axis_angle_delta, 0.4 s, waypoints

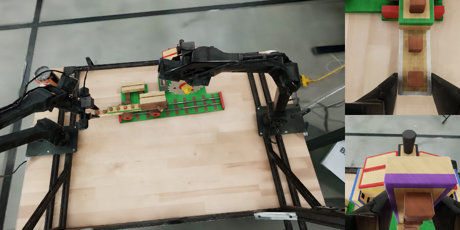R 194 -90 263, 79 4 -62, 5 -100 0, 31. L 104 310 47, 2 -50 -86, -100 -4 0, 31. Camera -261 -15 890, 36 -2 -93, -9 -100 -2

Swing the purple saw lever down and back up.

right position: 0.0 0.0 0.0; rotation: 0.14 0.53 -0.84 0.1; gripper: 0.0
left position: 0.0 0.1 0.0; rotation: -0.31 -0.91 0.28 0.1; gripper: 2.8
